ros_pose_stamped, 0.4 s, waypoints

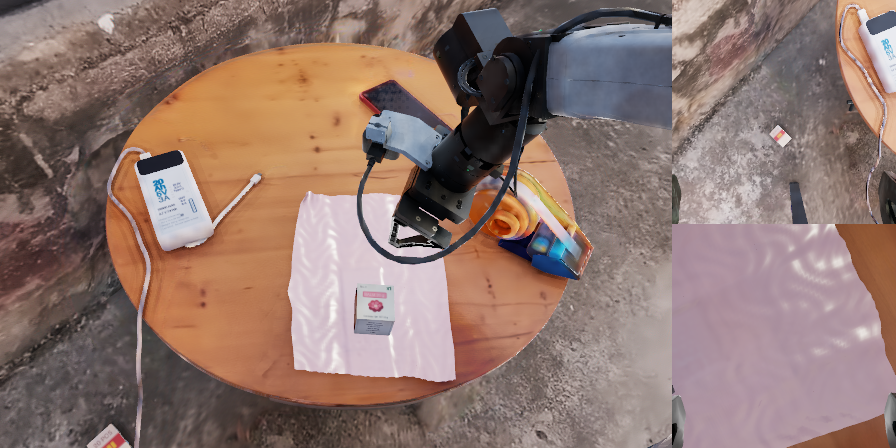R 344 -174 83, 16 33 -93, 89 -45 0, 97. L 272 348 319, 47 -2 -88, -3 -100 0, 98. Camera 6 -31 529, 58 -9 -81, -10 -99 5
right_pose: {position: {x: 0.3441, y: -0.1744, z: 0.0828}, orientation: {x: -0.836, y: -0.517, z: -0.157, w: 0.098}}
right_gripper: {position: 0.0972}
left_pose: {position: {x: 0.2719, y: 0.3478, z: 0.3188}, orientation: {x: 0.969, y: -0.016, z: 0.245, w: 0.005}}
left_gripper: {position: 0.0982}

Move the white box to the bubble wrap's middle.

right_pose: {position: {x: 0.2484, y: -0.1488, z: 0.0965}, orientation: {x: -0.762, y: -0.624, z: -0.130, w: 0.113}}
right_gripper: {position: 0.0981}
left_pose: {position: {x: 0.2718, y: 0.3478, z: 0.3188}, orientation: {x: 0.969, y: -0.016, z: 0.245, w: 0.005}}
